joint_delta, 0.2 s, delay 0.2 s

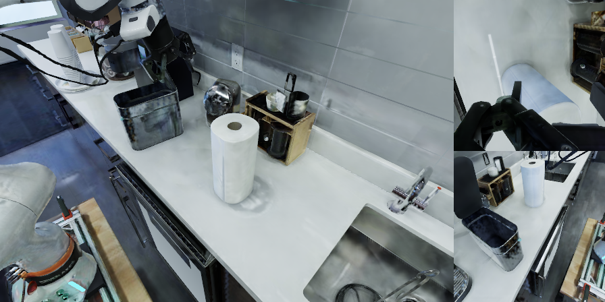R joints -39 -37 35 -123 22 111 83, 485 52 380, 33 -3 -94, 94 -9 34, 75. Camera 163 -527 698, 48 56 -68, 76 -65 0

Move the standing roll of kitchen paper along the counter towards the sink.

R464579485546456448461500
